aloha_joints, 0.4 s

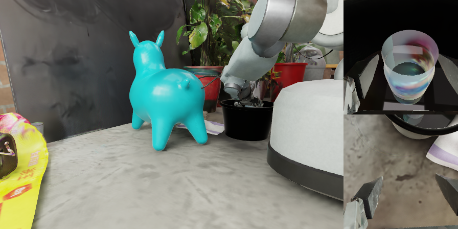R joints -12 25 -46 89 -7 24 -69, 354 -309 206, -18 26 -95, 72 69 5, 70. L joints 67 -73 14 -84 10 7 33, 266 -164 108, 17 -82 -55, -98 -21 0, 75. Camera -193 794 295, 70 -69 -20, -70 -71 0
[1.166, -1.281, 0.247, -1.474, 0.171, 0.122, 0.571, 0.74, -0.213, 0.439, -0.809, 1.556, -0.130, 0.423, -1.203, 0.69]

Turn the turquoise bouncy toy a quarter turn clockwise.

[1.184, -1.252, 0.240, -1.536, 0.163, 0.153, 0.580, 0.75, -0.211, 0.438, -0.812, 1.556, -0.129, 0.423, -1.202, 0.70]
